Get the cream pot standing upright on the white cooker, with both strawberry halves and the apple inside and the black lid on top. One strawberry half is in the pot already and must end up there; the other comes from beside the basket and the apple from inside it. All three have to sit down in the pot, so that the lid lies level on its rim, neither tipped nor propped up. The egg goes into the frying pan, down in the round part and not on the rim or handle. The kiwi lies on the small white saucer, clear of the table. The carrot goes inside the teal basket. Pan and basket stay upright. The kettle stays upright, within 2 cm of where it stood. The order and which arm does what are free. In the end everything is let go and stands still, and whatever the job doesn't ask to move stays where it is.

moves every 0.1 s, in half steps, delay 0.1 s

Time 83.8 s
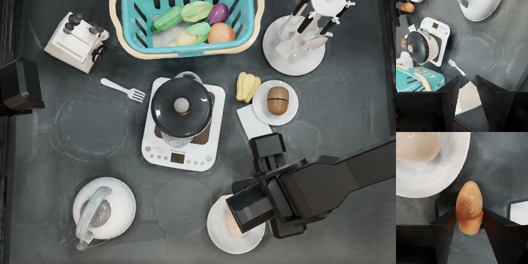C584 R538675242500600500478500598035 L435632274542591505412542479025

R500500500500500500495
R500500500500500500492
R500500500500500500492
R500500500500500500495
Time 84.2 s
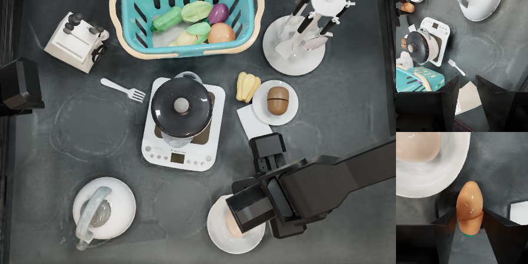C584 R538675242500600500478500598032 L435632274542591505412542479025

R500500500500500500492
R500500500500500500495
R500500500500500500495
R500490500500500500506
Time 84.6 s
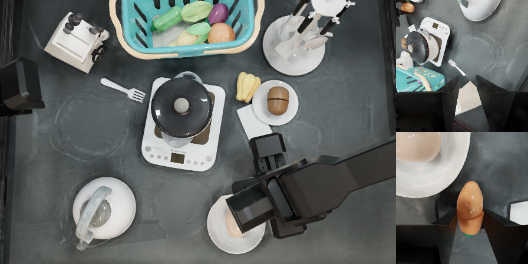C584 R538675242500600500478500598031 L435632274542591505412542479025

R500480500
R498474500
R498476500
R500474500
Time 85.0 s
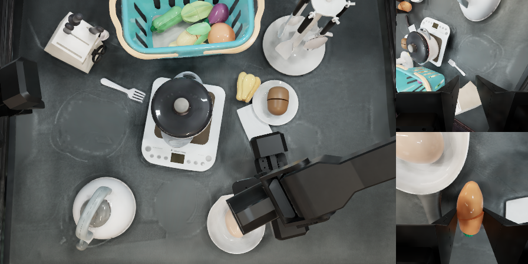C584 R538671242500600500478500598031 L435632274542591505412542479025

R500474500
R500484500
R500496500
hold
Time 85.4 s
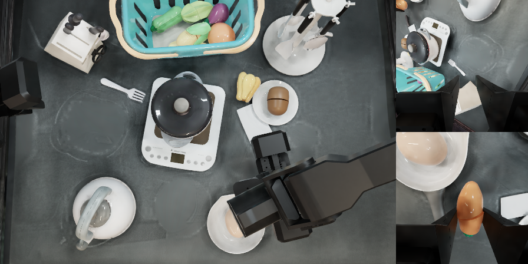C584 R538667242500600500478500598031 L435632274542591505412542479025

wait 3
R488494503500506502500
R455474516494526510500
R412448534485550519500
R383426556479568527500
